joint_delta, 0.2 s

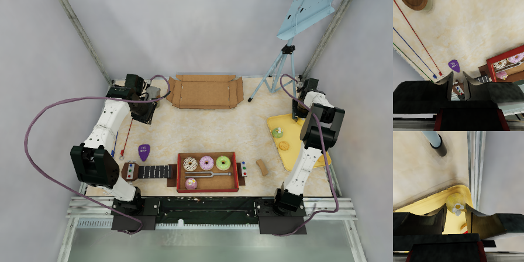R joints -19 124 92 -34 11 -15, 438 -499 25, 30 -31 -90, -16 -95 28, 45. L joints -8 90 86 -65 6 15, 330 256 189, 34 -15 -93, -42 -91 0, 24. Camera -162 0 960, 50 4 -87, 1 -100 -4

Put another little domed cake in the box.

R500463584378499501496 L500500500500500500499
